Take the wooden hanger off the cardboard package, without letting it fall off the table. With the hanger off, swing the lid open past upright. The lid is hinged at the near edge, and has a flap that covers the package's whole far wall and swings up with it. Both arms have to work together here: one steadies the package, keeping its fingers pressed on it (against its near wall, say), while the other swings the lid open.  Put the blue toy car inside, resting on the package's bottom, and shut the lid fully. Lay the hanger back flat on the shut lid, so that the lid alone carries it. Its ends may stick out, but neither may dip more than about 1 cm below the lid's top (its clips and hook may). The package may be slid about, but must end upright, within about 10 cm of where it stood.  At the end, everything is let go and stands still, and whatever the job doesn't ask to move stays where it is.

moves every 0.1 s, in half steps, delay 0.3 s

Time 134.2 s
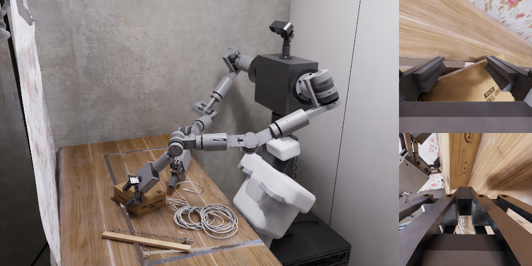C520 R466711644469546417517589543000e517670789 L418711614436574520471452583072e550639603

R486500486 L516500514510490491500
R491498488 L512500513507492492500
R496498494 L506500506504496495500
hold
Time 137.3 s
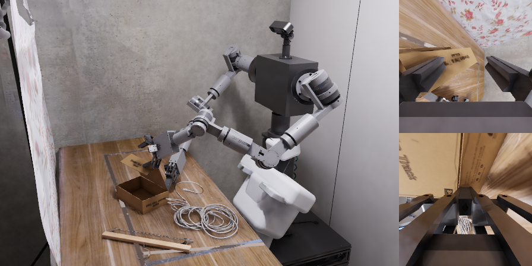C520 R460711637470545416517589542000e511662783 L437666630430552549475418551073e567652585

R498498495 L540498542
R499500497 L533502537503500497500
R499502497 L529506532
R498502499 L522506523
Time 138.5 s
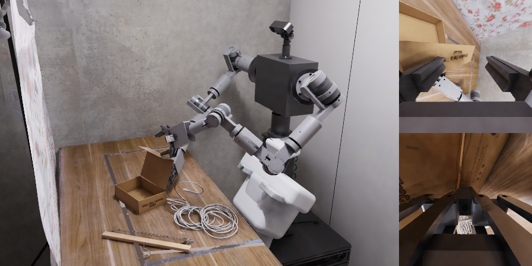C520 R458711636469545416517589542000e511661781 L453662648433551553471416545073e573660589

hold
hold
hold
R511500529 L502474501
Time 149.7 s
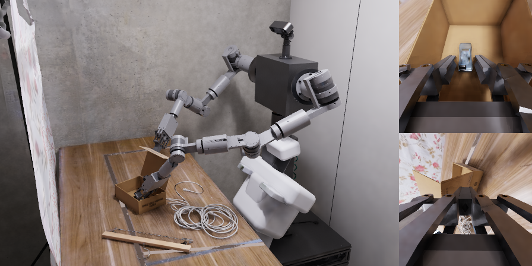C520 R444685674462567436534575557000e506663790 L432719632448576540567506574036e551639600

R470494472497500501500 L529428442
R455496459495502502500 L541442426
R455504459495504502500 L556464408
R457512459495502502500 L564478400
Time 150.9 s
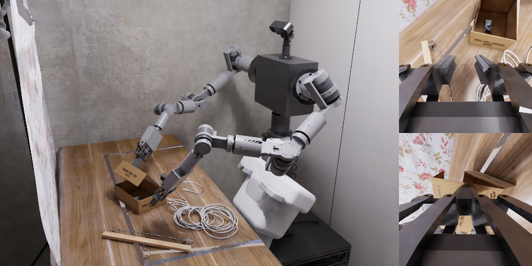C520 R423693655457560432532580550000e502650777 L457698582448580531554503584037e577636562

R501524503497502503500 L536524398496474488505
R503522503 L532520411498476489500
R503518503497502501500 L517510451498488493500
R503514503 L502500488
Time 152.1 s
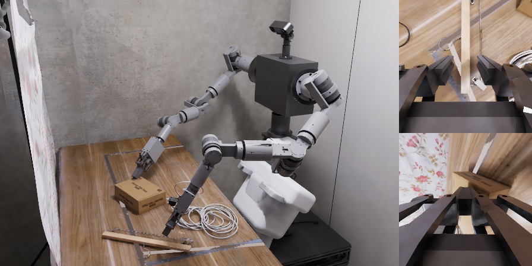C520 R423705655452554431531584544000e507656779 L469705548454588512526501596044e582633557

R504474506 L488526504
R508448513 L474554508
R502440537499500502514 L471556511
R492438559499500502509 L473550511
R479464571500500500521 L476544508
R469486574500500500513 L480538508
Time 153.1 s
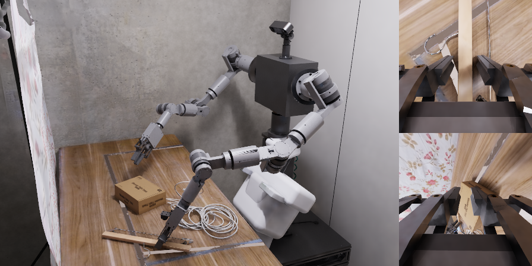C520 R420691672453554430530584545022e505663792 L462722550455588512527501596039e572636566

R471492570500500500521 L501500498500500500487
R469492568500500500514 L500500500500500500487
R482494538500500500509
R495498509
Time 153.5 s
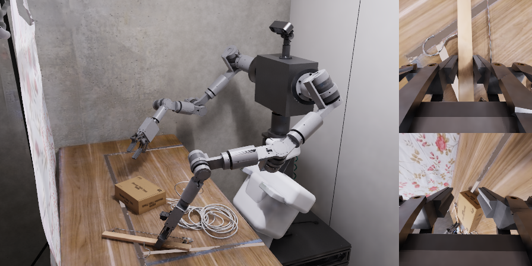C520 R413689687453555431531584545048e502666802 L461722551455588513528501596027e571636567

hold
hold
hold
hold
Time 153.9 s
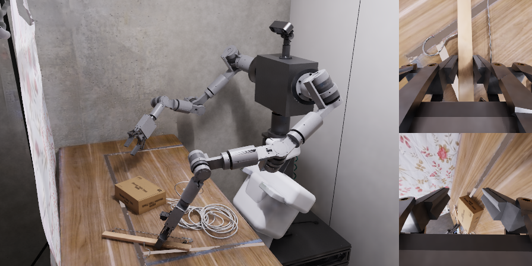C520 R410688695453555431531584545058e500666808 L461722551455588513528501596027e571636567

L500466500
L500432500
L499408502
L498396506
L489410543500510500490
L482428579500518500490
L476460604500522500490
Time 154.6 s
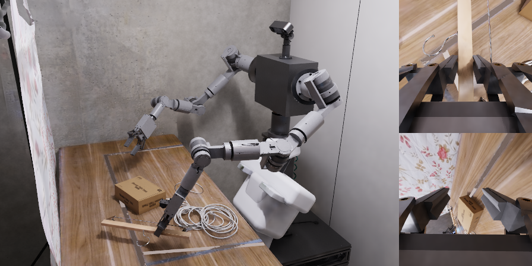C520 R410688695453555431531584545058e500666807 L461707552455588513528500596027e572632563

L473486618500526500490
L475496625500526500490
L473496624499526502490
L473498624500526500490
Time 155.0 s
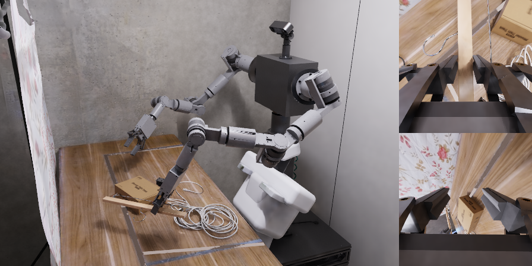C520 R410688695453555431531584545058e500666807 L457695569457589518540500592027e568628565

L472498626500526500490
L471496628500526500490e452500568
L474496627500526500490
L475502617502524501490
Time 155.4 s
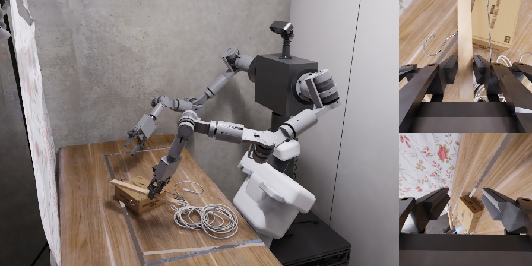C520 R410688695453555431531584545058e500666807 L452694596462589526558501582027e559628575

L478510605502520501490
L487532561500512500490
L496552524
L501548504
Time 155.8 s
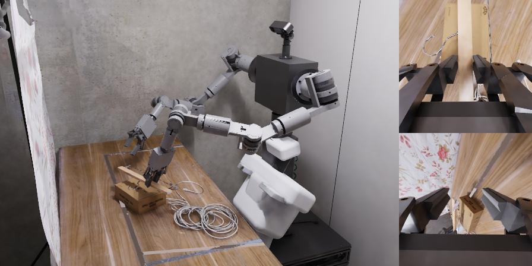C520 R410688695453555431531584545058e500666807 L446695621467588533572500569027e550627589

L501536503
L499518502500500500519
L500506500500500500519
L500502500500500500516
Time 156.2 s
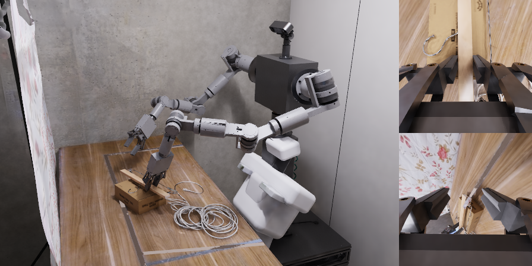C520 R410688695453555431531584545058e500666807 L445704626469588534574500567027e548629595

hold
hold
hold
L510474491
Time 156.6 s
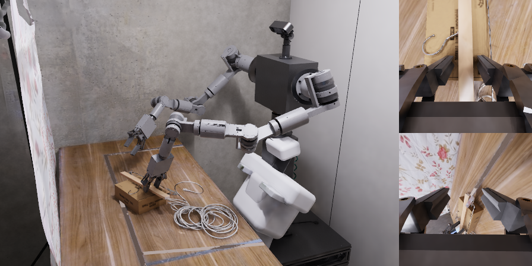C520 R410688695453555431531584545058e500666807 L445705627468588534574501567044e548629595

L518448479
L529438468500500500505
L536432464500500500505
L553434459500500500518
L566438451500500500515
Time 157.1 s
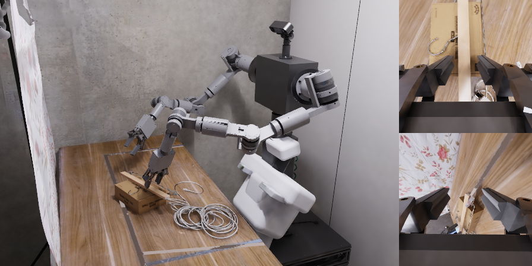C520 R410688695453555431531584545058e500666807 L448698625469588535575501566045e550629591

L563448455500500500521
L555458460500500500513
L529478478500500500508
L506496494
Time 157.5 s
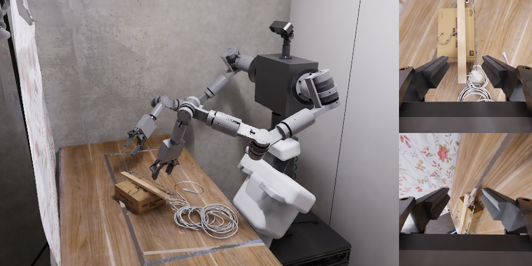C520 R410688695453555431531584545058e500666807 L459684616469588535575500566063e557628577

hold
hold
hold
hold
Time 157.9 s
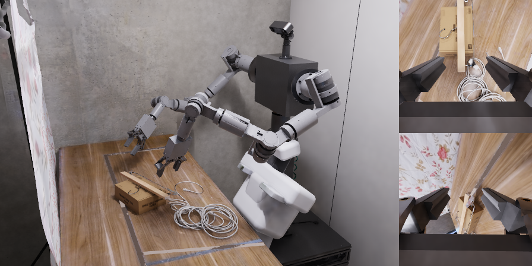C520 R410688695453555431531584545058e500666807 L465679612468588535575501566072e562628571

hold
hold
hold
hold
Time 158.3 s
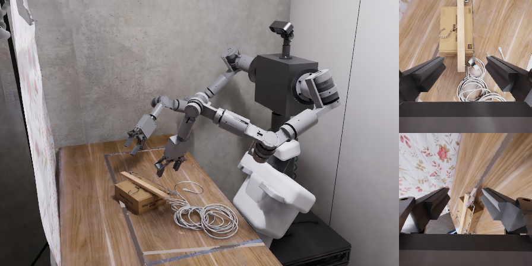C520 R410688695453555431531584545058e500666807 L465679612468588535575501567072e562628571

hold
hold
hold
hold
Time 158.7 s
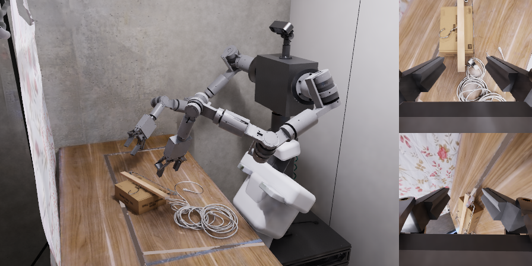C520 R410688695453555431531584545058e500666807 L465679612468588535575501567072e562628571

done
